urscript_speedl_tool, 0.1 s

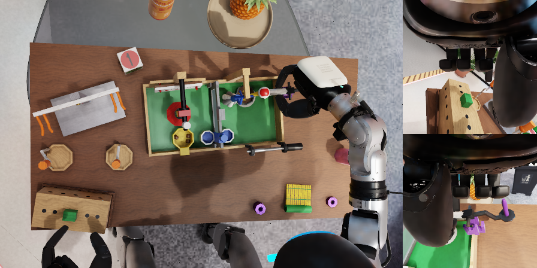R 323 768 62, -26 96 -4, 8 -2 -100, 13, tips -30 -81 202, -27 -110 211, -11 -72 124, 12 -75 124, 33 -86 130. L -112 693 -224, 11 67 74, -92 -21 33, 44, tips 3 73 201, 4 134 209, 10 76 122, 32 81 120, 54 87 122. Camera 1016, 18 98 -5, 98 -18 0

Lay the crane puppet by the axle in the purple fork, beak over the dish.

speedl(in_tool([0.001, -0.001, -0.004, 0.00, 0.00, 0.00]), a=5) # right
rq_move(255) # right
set_thumb([0.000, 0.000, 0.000]) # right
set_index([0.000, 0.000, 0.000]) # right
set_middle([0.000, 0.000, 0.000]) # right
set_ring([0.000, 0.000, 0.000]) # right
set_little([0.000, 0.000, 0.000]) # right
speedl(in_tool([0.028, 0.034, 0.001, -0.01, 0.02, -0.33]), a=5) # left
rq_move(125) # left
set_thumb([0.000, 0.000, 0.000]) # left
set_index([0.000, 0.000, 0.000]) # left
set_middle([0.000, 0.000, 0.000]) # left
set_ring([0.000, 0.000, 0.000]) # left
set_little([0.000, 0.000, 0.000]) # left
